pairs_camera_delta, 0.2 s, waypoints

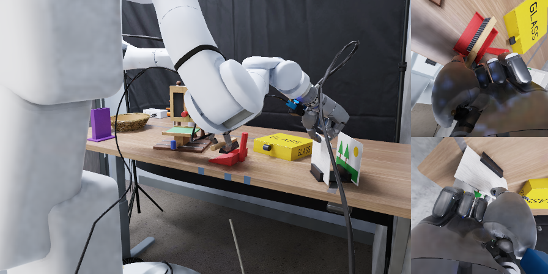R 346 12 928, 2 87 49, -100 -2 9, 0, tips -40 -161 228, -38 -166 228, -20 -146 137, 1 -147 132, 19 -153 122. L 49 28 1048, -4 74 68, 85 39 -37, 16, tips -32 157 230, -32 182 231, -8 146 136, 12 148 131, 31 154 121. Camera 336, 1 -97 -23

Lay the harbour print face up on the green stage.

R: position x=+1 y=+0 z=+0 rotation rx=-0.2 ry=+0.0 rz=-0.2 | L: position x=+8 y=+16 z=-5 rotation rx=+0.0 ry=+0.3 rz=+0.4 grip=-16 middle middle_x=+0 middle_y=+0 middle_z=+0 ring ring_x=+0 ring_y=+0 ring_z=+0
